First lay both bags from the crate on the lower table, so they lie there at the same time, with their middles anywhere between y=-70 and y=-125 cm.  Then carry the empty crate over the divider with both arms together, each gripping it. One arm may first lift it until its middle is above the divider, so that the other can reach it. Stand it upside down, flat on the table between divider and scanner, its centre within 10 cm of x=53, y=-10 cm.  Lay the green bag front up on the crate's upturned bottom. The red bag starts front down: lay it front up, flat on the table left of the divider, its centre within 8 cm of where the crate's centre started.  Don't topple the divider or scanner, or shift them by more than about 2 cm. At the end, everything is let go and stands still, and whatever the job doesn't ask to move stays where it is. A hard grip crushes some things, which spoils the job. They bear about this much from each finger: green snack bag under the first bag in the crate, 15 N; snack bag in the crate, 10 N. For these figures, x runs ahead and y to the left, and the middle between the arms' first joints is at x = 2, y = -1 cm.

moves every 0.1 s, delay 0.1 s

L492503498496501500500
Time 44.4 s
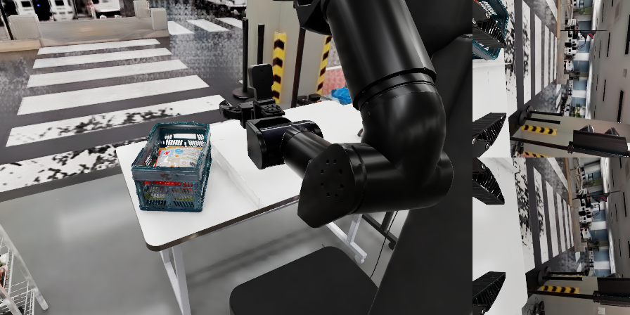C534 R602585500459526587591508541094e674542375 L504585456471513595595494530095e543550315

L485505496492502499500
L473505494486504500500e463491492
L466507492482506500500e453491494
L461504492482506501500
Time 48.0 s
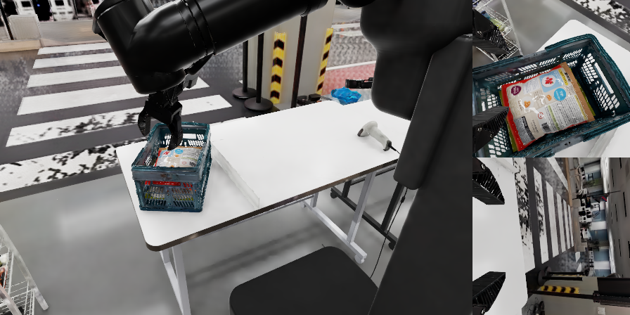C534 R602585500459526587591508541094e674542375 L441617442467592523583540461081e470528357

L503523501496507507500
L502525499497504504500
L501525499499502502500
L502526498
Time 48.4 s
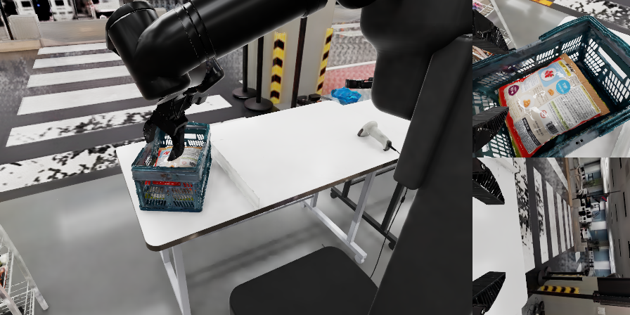C534 R602585500459526587591508541094e674542375 L442626443461589522577545454081e471532360

L501527497
L502527497
L502522502
L502518506
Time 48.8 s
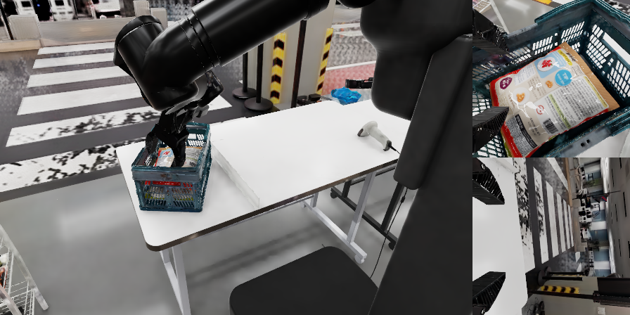C534 R602585500459526587591508541094e674542375 L442637442461590522577544454081e474537363

L503509516
L503503523
L503500526
L502500522
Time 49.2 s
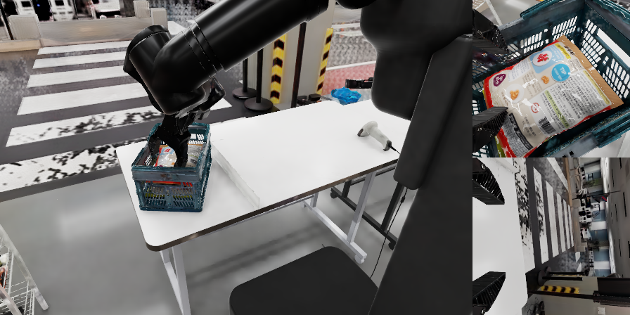C534 R602585500459526587591508541094e674542375 L442638451462590522577544454081e475540369

L502500517
L502501510
L503491503
L502480499
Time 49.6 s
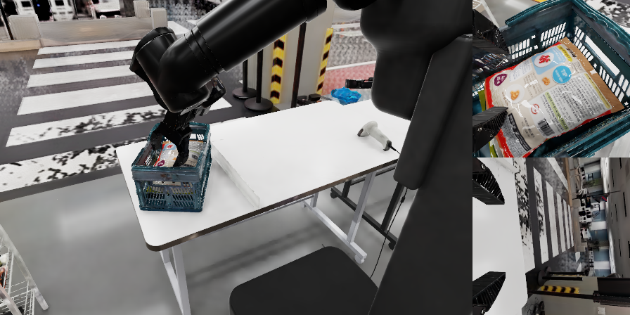C534 R602585500459526587591508541094e674542375 L442637453462590522577544454081e475541372

L501484501
L501494502
L502500501
L502500500
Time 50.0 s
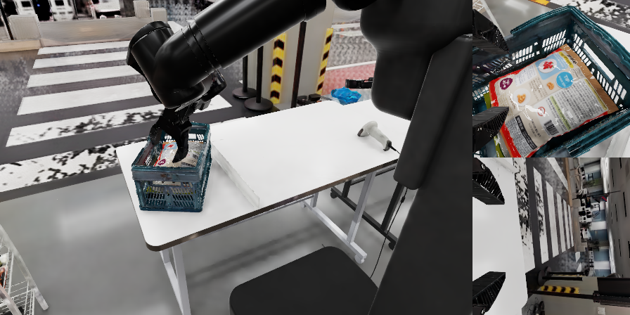C534 R602585500459526587591508541094e674542375 L442633454461590522577544454081e474539370

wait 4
L499504486
L497508472
L495514467
L497517472500499500500
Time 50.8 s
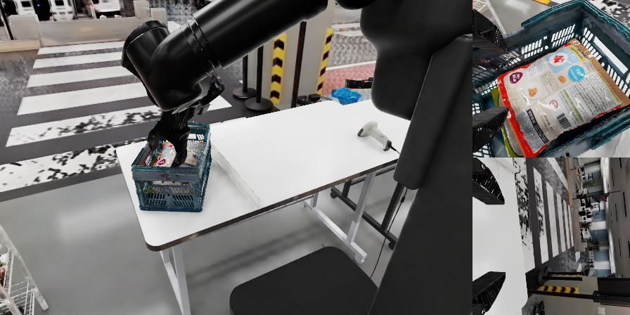C534 R602585500459526587591508541094e674542375 L441636445461590522577545454081e474539365

L500526484502499500500
L500534495503500500500
L501528498
L500514506503502500500
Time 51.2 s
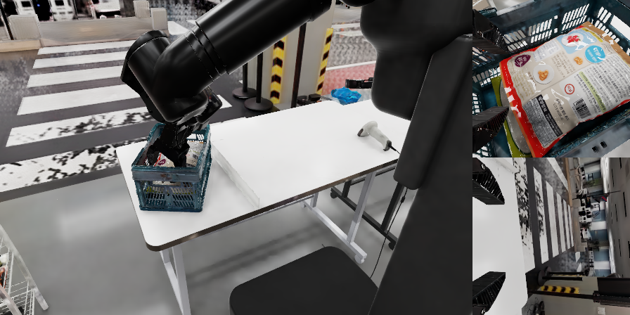C534 R602585500459526587591508541094e674542375 L441647442462589526577546456081e476541361

L500505516506504500500
L502500517506508500500
L502495516505510500500
L501490511504514501500
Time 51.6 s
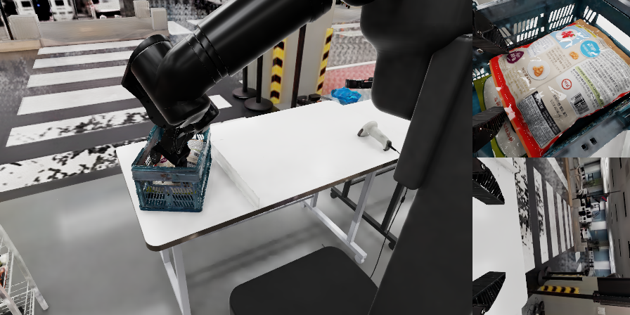C534 R602585500459526587591508541094e674542375 L442647448465587535573549452081e476540360

L503487511504518501500
L505486509504519501500
L505485509504519501500
L506486509504519502500
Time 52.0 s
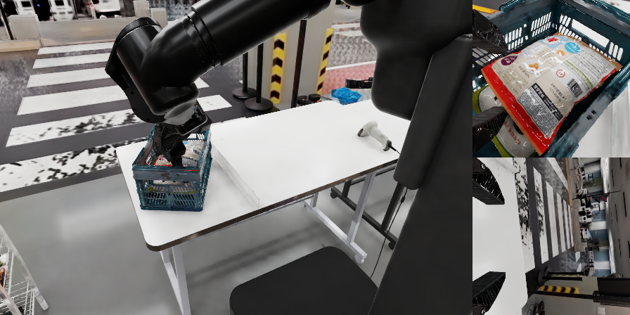C534 R602585500459526587591508541094e674542375 L444640453477583550554554436081e473533355

L504486509505518503500
L504487507505518504500
L503487507506518505500
L503488506506517505500
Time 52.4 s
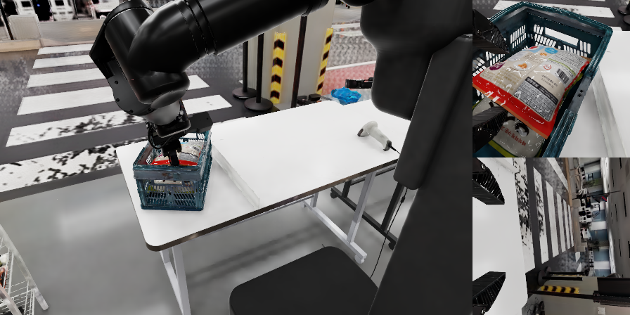C534 R602585500459526587591508541094e674542375 L447635456486578561535561429081e471529353

L503488504505517505500
L503487505506517506500
L502486505507517506500
L503489505506515506500
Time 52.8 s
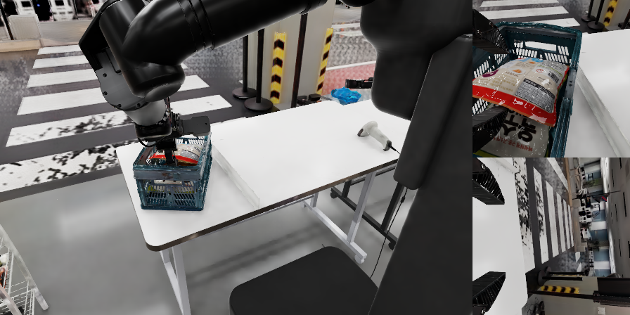C534 R602585500459526587591508541094e674542375 L450630459498571570511570429081e470527353

L502491506506514506500
L501502508505508503495
L498511509504502501495
L501513507503501500495
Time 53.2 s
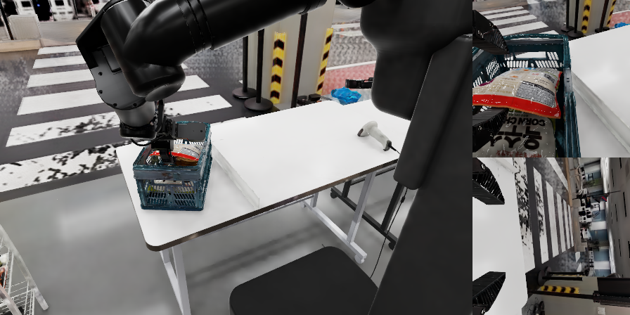C534 R602585500459526587591508541094e674542375 L450631462503565576499576435077e471529355

L500510505502501500495
L499508505501500500495
L499507505501500500495
L500507505501500500495
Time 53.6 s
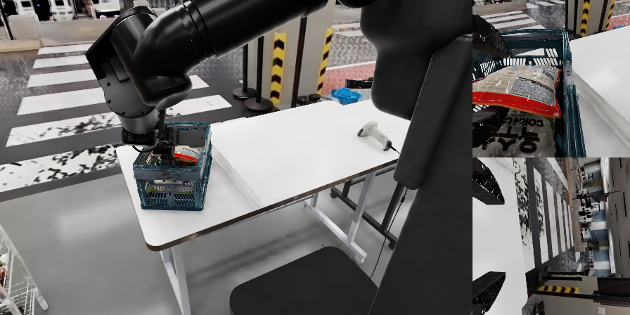C534 R602585500459526587591508541094e674542375 L450634464503564577499577436072e472533358

L500507504501500501495
L501507504501501500495
L500505503500500500495
L499502502500500500495
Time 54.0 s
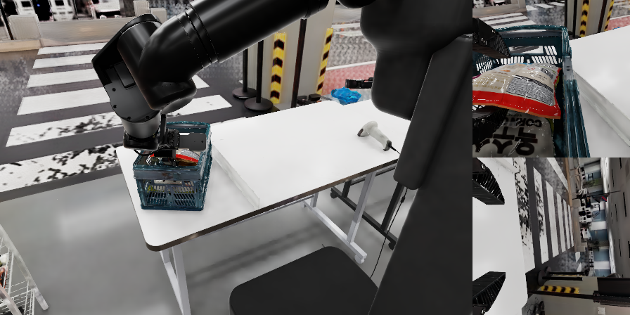C534 R602585500459526587591508541094e674542375 L450636465503564577498577436066e473535359

L500500501500500500495
L501499502500500500495
L501499502500500500495
L501499501501500500495
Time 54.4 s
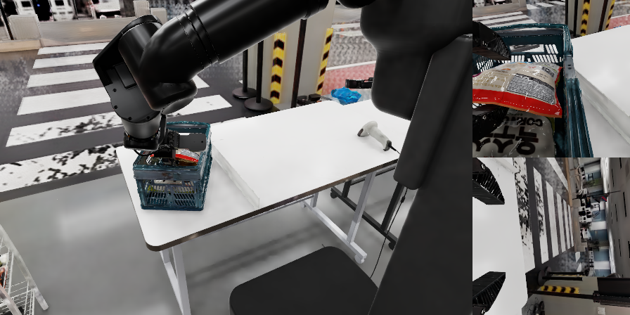C534 R602585500459526587591508541094e674542375 L450636465503564577498577436061e473535360

L500499501501500500495
L500500500500500500495
L500501500500500500495
L500501500500500500495
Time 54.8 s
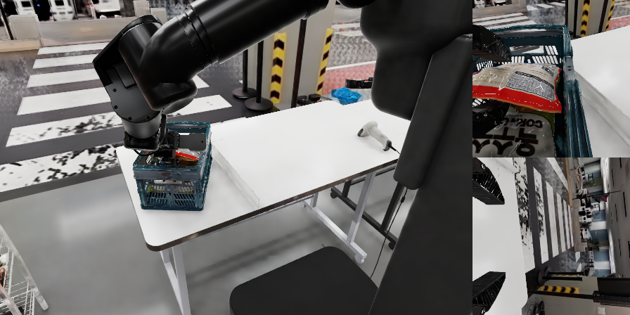C534 R602585500459526587591508541094e674542375 L450636465503563577498577437056e473535360

L501500500500500500495
L501500500500500500495
L500500500500500500495
L500500499500500500495
